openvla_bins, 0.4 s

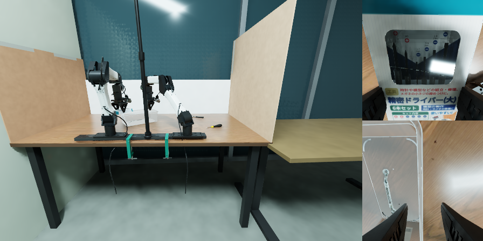R -283 -107 1275, -7 93 36, 58 33 -74, 42. L -465 -75 1111, 5 95 30, 85 12 -52, 74. Camera 369, 0 -97 -26

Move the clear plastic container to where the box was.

127 133 133 126 130 127 115 128 128 128 128 128 128 151
